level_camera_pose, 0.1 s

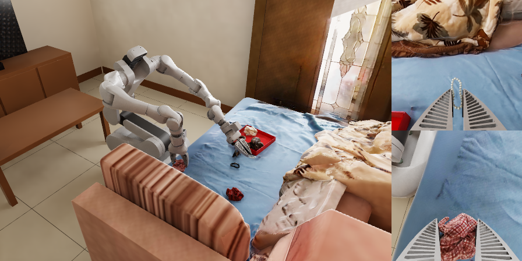R -91 1140 1321, 4 99 14, 95 0 -31, 73. L 325 1153 1430, 62 56 -54, -66 0 -75, 19. Camera 1257, 0 56 83, 100 0 0
R477785580504599514595500469073 L581788607562556446434500425019

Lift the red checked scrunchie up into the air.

R480785583509598515597495475068 L580789611560556443431500427014
